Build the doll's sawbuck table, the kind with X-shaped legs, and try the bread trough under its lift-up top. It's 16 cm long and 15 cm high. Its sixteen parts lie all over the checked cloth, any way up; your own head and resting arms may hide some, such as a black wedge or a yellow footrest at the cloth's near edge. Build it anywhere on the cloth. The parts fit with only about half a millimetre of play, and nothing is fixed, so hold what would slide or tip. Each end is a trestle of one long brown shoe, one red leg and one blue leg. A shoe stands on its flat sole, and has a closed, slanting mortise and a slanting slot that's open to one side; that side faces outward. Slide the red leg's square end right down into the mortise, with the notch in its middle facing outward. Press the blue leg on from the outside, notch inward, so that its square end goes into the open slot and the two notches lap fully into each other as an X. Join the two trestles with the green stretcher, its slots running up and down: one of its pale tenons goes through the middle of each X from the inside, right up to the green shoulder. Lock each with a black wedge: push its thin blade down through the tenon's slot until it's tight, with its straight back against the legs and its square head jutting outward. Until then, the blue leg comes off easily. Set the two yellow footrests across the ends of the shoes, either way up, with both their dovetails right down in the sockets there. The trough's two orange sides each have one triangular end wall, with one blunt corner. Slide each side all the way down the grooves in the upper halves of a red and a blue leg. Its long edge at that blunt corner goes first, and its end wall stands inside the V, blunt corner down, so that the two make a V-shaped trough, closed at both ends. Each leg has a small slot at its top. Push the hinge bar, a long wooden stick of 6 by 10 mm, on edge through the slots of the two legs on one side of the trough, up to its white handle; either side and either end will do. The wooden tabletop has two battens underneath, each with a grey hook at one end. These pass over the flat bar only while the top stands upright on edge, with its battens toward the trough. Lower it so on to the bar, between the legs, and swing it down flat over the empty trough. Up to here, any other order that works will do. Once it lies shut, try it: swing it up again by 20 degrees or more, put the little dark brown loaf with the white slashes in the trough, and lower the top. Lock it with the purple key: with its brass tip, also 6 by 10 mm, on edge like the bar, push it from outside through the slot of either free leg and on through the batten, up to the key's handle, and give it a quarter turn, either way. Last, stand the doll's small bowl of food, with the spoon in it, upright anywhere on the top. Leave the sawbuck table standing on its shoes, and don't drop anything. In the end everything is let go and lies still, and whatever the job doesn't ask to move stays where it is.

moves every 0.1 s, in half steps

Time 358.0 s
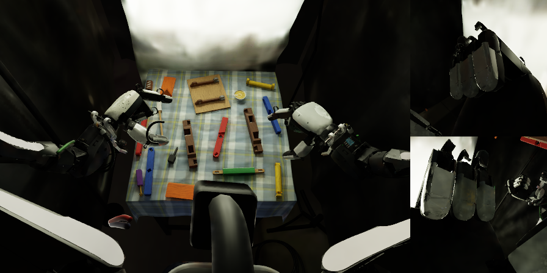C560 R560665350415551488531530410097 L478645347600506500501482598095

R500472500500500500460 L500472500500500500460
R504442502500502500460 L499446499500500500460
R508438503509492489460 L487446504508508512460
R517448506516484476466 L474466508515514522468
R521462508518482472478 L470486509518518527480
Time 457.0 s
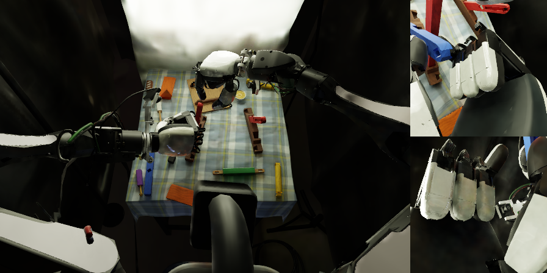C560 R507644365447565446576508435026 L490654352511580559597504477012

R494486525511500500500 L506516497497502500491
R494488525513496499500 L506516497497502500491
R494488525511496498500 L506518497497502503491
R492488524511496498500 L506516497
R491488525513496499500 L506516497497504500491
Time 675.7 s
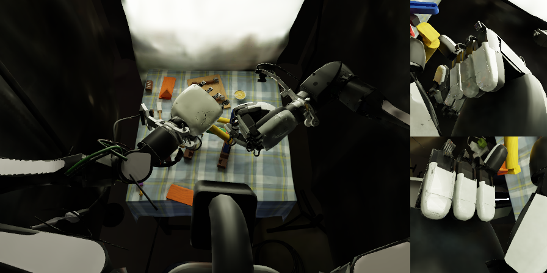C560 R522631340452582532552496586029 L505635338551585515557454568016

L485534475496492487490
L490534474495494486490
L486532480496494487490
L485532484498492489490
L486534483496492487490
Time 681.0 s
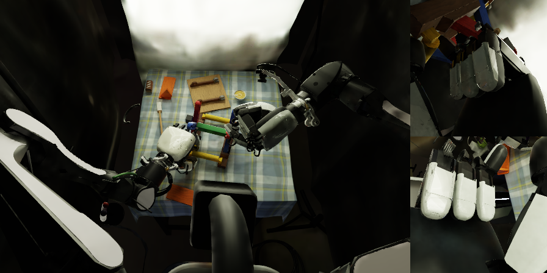C560 R522631340452582532551496586030 L498680340577563508523461589016

L499510501
L499510501
L499510501
L499512501
L499510501
L499510501
L499512501
L499512501
L499512501
L499512501
L499512501
L499512501
L499512501
L499506501499500501522
L500502500500500500522
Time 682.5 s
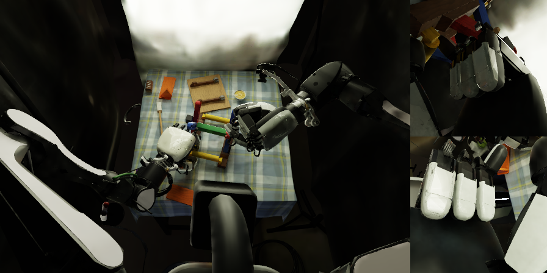C560 R522631340452582532551496586030 L498680340577563509522460589019

L500504500500500500516
L500504500499500501511
L500504500499500501508
L499504499497500500506
L499504499497500500505
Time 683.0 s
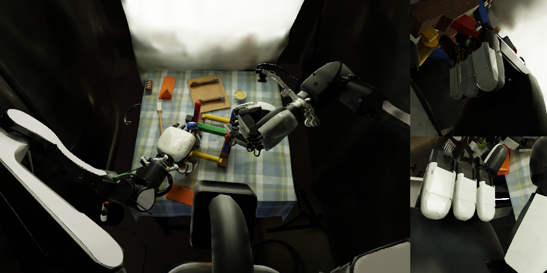C560 R522631340452582532551496586030 L498680340577563509522460589028

L500504500499500501505
L500504500499500501505
L499504499499500501505
L499506499499500501505
L500504500497500500505
L500504500499500499505
L497504500499500501505
L497504500499500501505
L500504500499500501505
L500504500
L499504499
L497506500
L500504500
L500504500
L482490498500498503495
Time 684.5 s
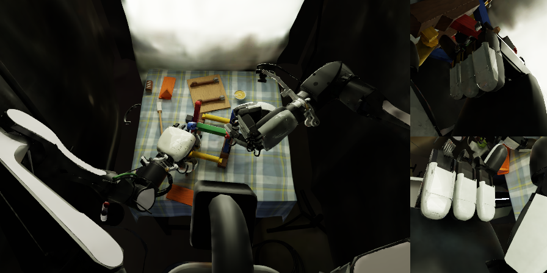C560 R522631340452582532551496586030 L498680339577563508523460589029

L463474493500498506495
L439454497500494514500
L425438502498490521500
L433452530492484521500
L446470556489480521500
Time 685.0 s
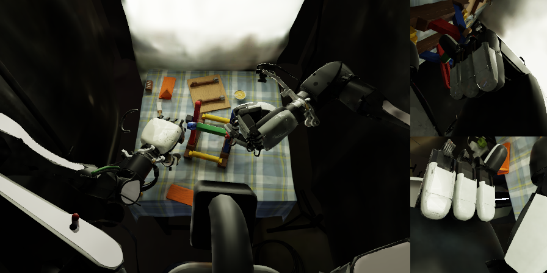C560 R522631340452582532551496586030 L485671341567573511521467592029

L460486554490482515500
L470494556483484508500
L471498566479484506500
L477496560481486504500
L478496562477488496500
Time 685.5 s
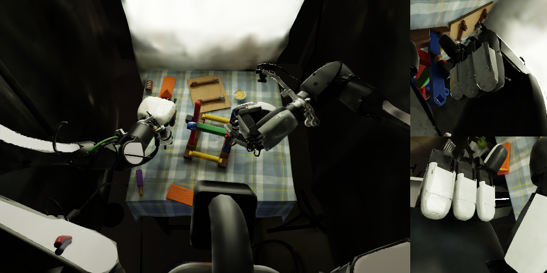C560 R522631340452582532551496586030 L479670355560579507511482598029

L480500566469490491500
L484498550478492494500
L483496552482494490500
L487500548478498485500
L487502545479498484500
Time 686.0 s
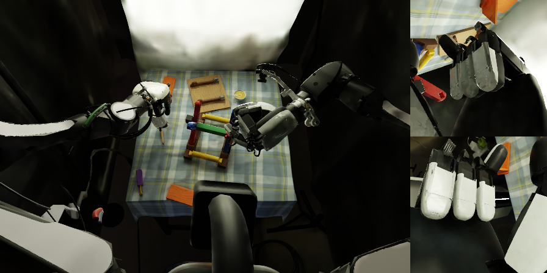C560 R522631340452582532551496586030 L474670367566575494507502600029

L487496545486496485500
L489498535489500488500
L498498527492500488500
L496500523495500491500
L497500517496500493500
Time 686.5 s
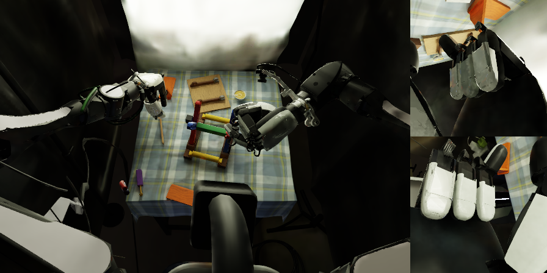C560 R522631340452582532551496586030 L471670374572569490506508599029

L498500516496502493500
L498500516496502493500
L497500517496500493500
L497498514496500496500
L500498508
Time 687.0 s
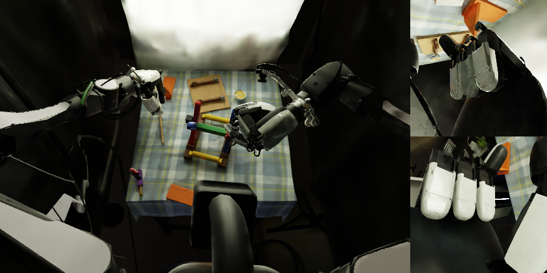C560 R522631340452582532551496586030 L470670378574567487507511599029

L506498503
L507498499
hold
hold
hold
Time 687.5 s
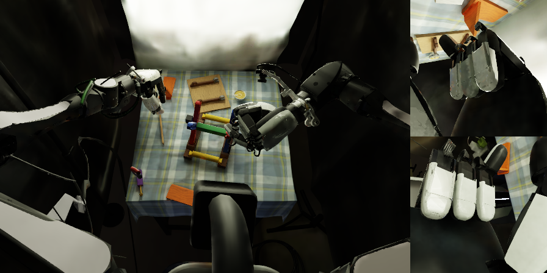C560 R522631340452582532551496586030 L470670378575565487507512599029

L497500511500502494500
L491504522500502492500
L483506532502502493500
L482506533502502493500
L488504528502502490500
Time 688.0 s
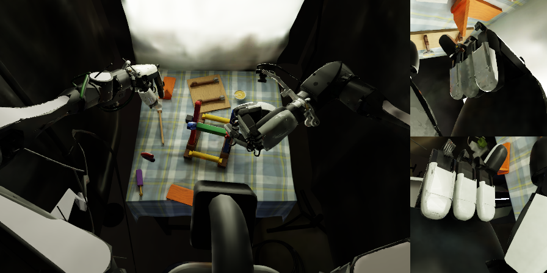C560 R522631340452582532551496586030 L468670384578561485510512599029

L495504521502500487500
L499500520500498486500
L504498519496496484500
L493504531503500489500
L482512542510504496500
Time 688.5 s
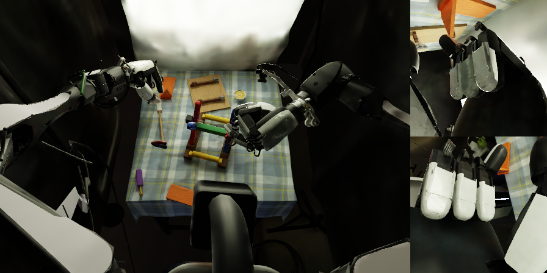C560 R522631340452582532551496586030 L466670390583554485512508599029

L491506531506500492500
L492506527504500493500
L494506525504500493500
L496506525506500495500
L494506520504500496500
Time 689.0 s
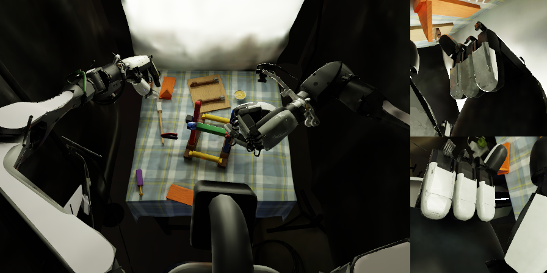C560 R522631340452582532551496586030 L464671397585551488512503599029

L500508514
L502512511503502497500
L505512511
L507514510
L505512511503500500500
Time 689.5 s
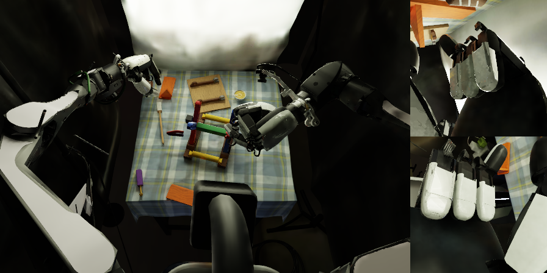C560 R522631340452582532551496586030 L464673400586550489512501599029

L503510506
L504506502
hold
hold
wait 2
L514506498
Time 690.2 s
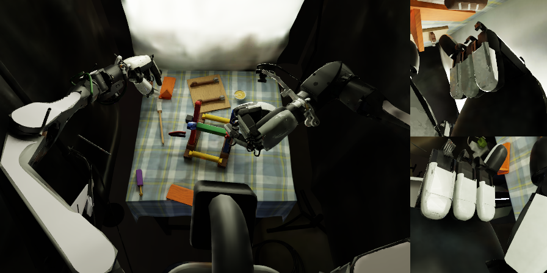C560 R522631340452582532551496586030 L464674401586550490512500599029

L527508497
L531508495499500496500
L527508494
L520508495
L519506496500498500500
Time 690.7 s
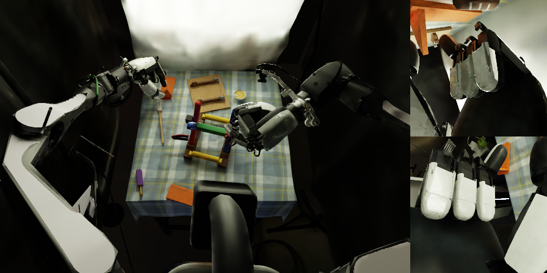C560 R522631340452582532551496586030 L469676400586550490512499599028

L520506495
L520506495
L516506496
L517506498
L514504498
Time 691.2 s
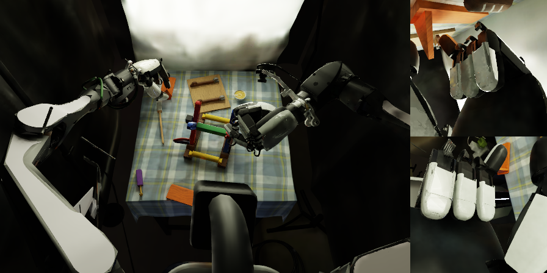C560 R522631340452582532551496586030 L472678400586550491511499599028

L510502496
L506500497
hold
hold
hold
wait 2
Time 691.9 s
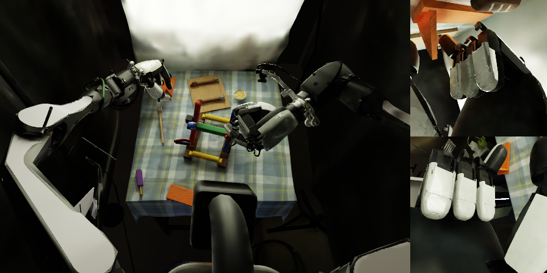C560 R522631340452582532551496586030 L473678399587549490511500599028

hold
L500500500500498500473
L500500500500498500473
L501500499499500499485
hold
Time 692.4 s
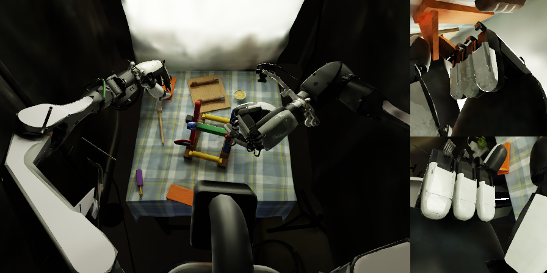C560 R522631340452582532551496586030 L474678399587549490511500599006

hold
hold
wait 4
L499476499501500501497
L500452497504502502497
L509444486511516506497
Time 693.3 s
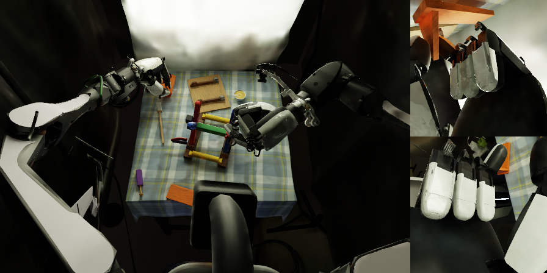C560 R522631340452582532551496586030 L474675399586550490511500599006

L516450476518528510497
L522464471519534512497
L526468470518534510497
L522474471519534512497
L524474472519534512497
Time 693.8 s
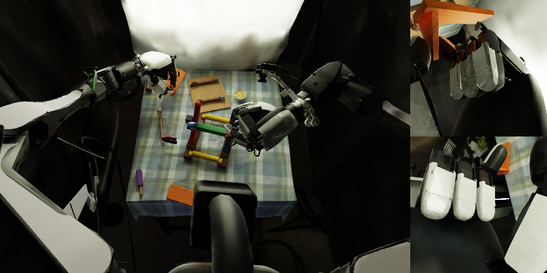C560 R522631340452582532551496586030 L479666392574562476541486590006

L522476474519534512497
L521476475519536512497
L521478475518536513497
L521480475519534512497
L522480477519534512497
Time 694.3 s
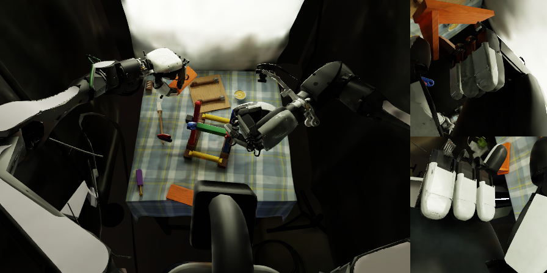C560 R522631340452582532551496586030 L484661387558575468567479571006

L521480475519534512497
L522480477519534512497
L521480475518534513497
L523480475519536512497
L526480475519536512497
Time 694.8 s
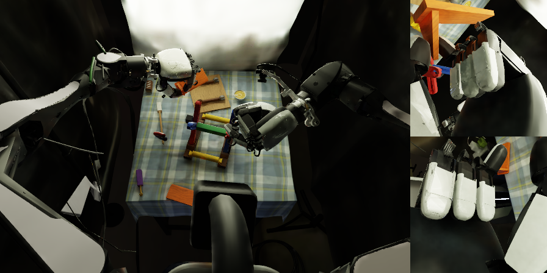C560 R522631340452582532551496586030 L488657381538586467587479545006

L526482473517536512497
L526482473519536512497
L525482474518534510497
L523484475514528509497
L519486482512522507497
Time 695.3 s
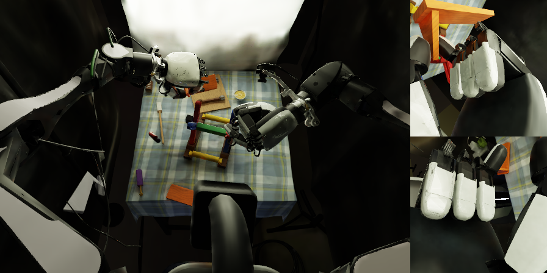C560 R522631340452582532551496586030 L492653376521594472597484518006

L516490485508518506497
L516490485507516504497
L516492488507516504497
L516490485507516504497
L516490485508516503497
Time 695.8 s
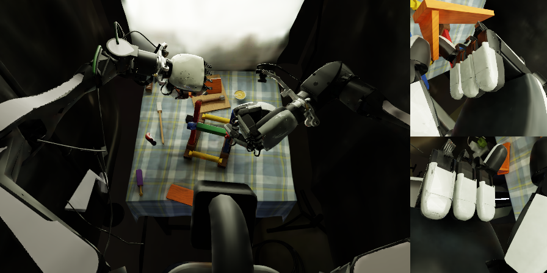C560 R522631340452582532551496586030 L494651374513596476599488505006

L513494491506510503497
L507498493
L506498497
L506498497
L504498499
L504498499
L504498499
L504498499
L506498497
L506498497
L504498499
L504498499
L506498497
L506498497
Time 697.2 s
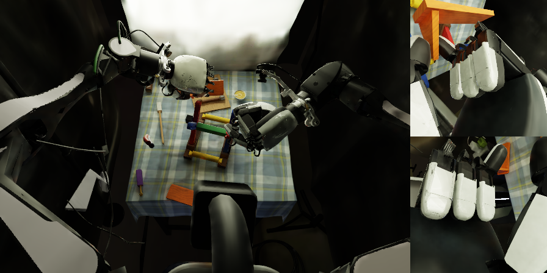C560 R522631340452582532551496586030 L495651373511597477599489501006

R504480507501500501488 L510494490504510502497
R507460513501502501488 L515488483510518505497
R520470539513510502493 L519488482510518505497
R531488562524516502500 L519488482507516504497
R531502553518516499500 L513492488506512503497
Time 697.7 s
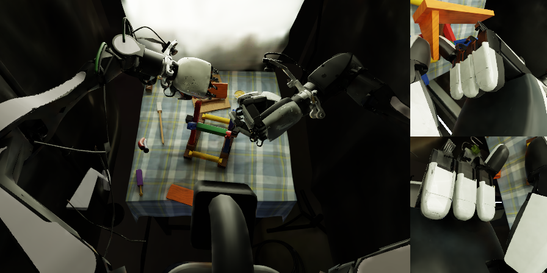C560 R525627346454578542556489582023 L497649370505598483599493491006

R530510549520518501500 L519486479510518505497
R528514550527520502500 L526482470514526509497
R532522555528526501500 L525482468512524507497
R534524553530528500500 L519490474508518506497
R532526549530526500500 L509496486503508503497
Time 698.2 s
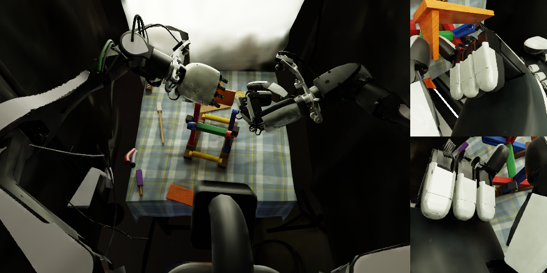C560 R531629359461563568569471566023 L501646365497600490597500476006

R534526548530526500500 L506498495
R534528548527528499500 L504498496
R532530546527528499500 L504498499
R532532549527526499500 L504498499
R532536552527526499500 L504498499
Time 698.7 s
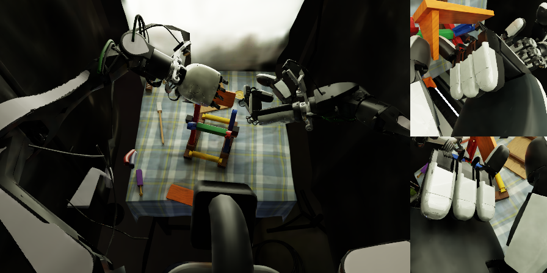C560 R538633371476539589582459540023 L501646365497599490597501475006

R532538555526526498500 L503498497
R529540552524526497500 L504498499
R519532532514516498500
R515532527509512497500
R513522529510510499500
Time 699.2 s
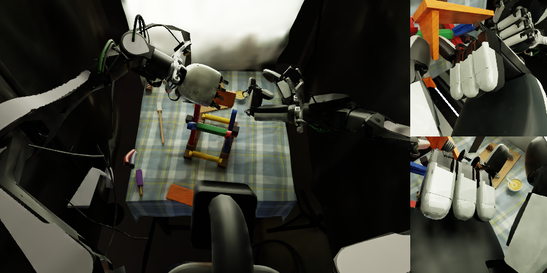C560 R543637381490522597587454519023 L501646365497599490597501475006

R515522530510512499500
R512520524510508499500
R509518519504506499500
R508516514503506500500
R508510514504504499500
